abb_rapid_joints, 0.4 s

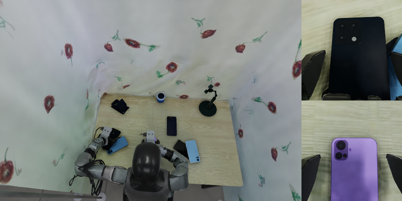R joints -51 -15 53 -11 96 26 -88, 256 8 38, 56 2 -83, 4 -100 1, 81. L joints -19 94 -43 -2 -80 9 -14, 263 274 28, 57 -28 -77, -38 -92 6, 81. Camera -86 -6 1206, 48 3 -87, 9 -100 1
T_ROB_R: MoveAbsJ [-50.7,-14.5,53.1,-11.4,96.0,26.4,-88.5], vmax, fine, tool0;
T_ROB_R: g_MoveTo 81.4;
T_ROB_L: MoveAbsJ [-18.7,94.1,-42.6,-1.8,-80.3,9.4,-14.4], vmax, fine, tool0;
T_ROB_L: g_MoveTo 80.9;

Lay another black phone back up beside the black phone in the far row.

T_ROB_R: MoveAbsJ [-50.5,-14.4,52.8,-11.4,95.4,26.9,-88.6], vmax, fine, tool0;
T_ROB_R: g_MoveTo 81.8;
T_ROB_L: MoveAbsJ [-20.5,90.9,-42.7,3.9,-80.6,11.3,-20.5], vmax, fine, tool0;
T_ROB_L: g_MoveTo 81.8;
